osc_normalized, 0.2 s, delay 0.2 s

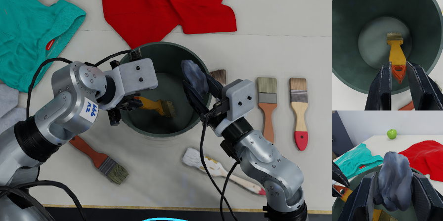R 352 -35 196, 78 62 -10, 59 -77 -25, 34. L 326 68 160, 18 -48 -86, -95 -31 -2, 18. Camera 92 17 842, 30 0 -95, 5 -100 2

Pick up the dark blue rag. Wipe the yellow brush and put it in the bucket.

[0.000, 0.000, 0.000, 0.000, 0.000, 0.000, 1.00, -0.002, -0.003, 0.006, -0.007, 0.003, -0.003, 1.00]
